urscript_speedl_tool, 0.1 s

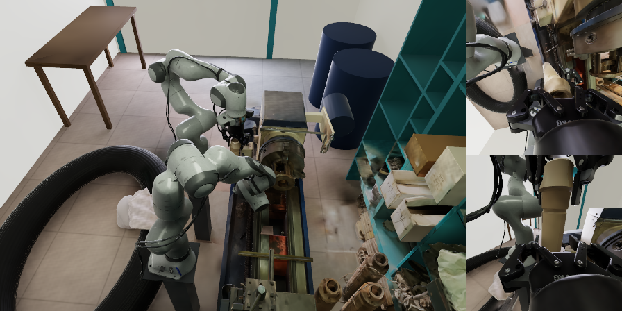R 11 1099 1061, -34 -1 94, 94 0 34, 75. L 12 1016 1050, 0 100 0, 93 0 -37, 62. Camera 1706, 0 72 70, 100 0 0

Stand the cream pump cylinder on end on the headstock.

speedl(in_tool([0.004, 0.001, -0.002, -0.02, -0.03, -0.03]), a=5) # right
rq_move(1) # right
speedl(in_tool([0.005, -0.008, 0.015, 0.04, 0.02, 0.00]), a=5) # left
rq_move(192) # left
